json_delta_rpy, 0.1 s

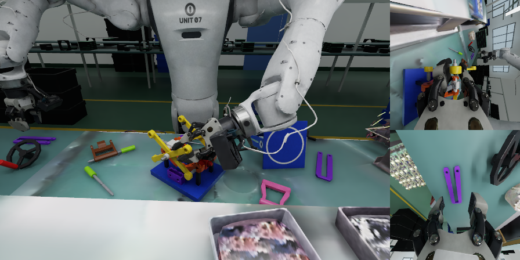R 239 -587 75, 2 -2 -100, 99 -14 2, 59. L 492 -20 139, 21 -90 -37, -33 -43 84, 15. Camera 844 18 394, -87 0 -49, 0 100 0

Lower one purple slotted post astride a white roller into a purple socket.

{"right": {"position": {"x": -2.2, "y": -0.2, "z": -1.7}, "rotation": {"roll": 0.1, "pitch": 0.2, "yaw": 0.9}}, "left": {"grip": 0.00}}
